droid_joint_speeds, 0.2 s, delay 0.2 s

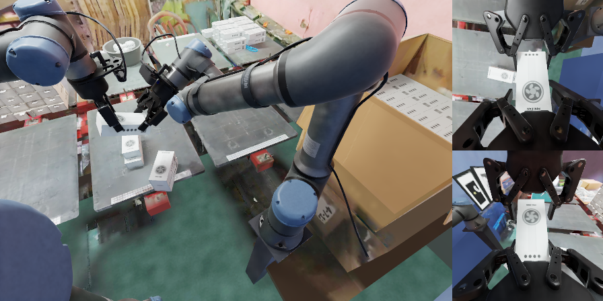R joints -67 -94 -118 -29 140 -55, 467 -33 286, -1 83 -56, 100 1 0, 68. L joints -105 -93 -89 -86 85 75, 467 23 315, 0 -9 -100, -100 0 0, 86. Camera -121 -2 753, 54 -34 -77, -54 -84 0

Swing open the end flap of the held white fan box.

[0.00, 0.00, 0.00, 0.00, 0.00, 0.00, 0.67, 0.67, 0.27, -0.46, 0.06, -1.09, 0.70, 0.00]
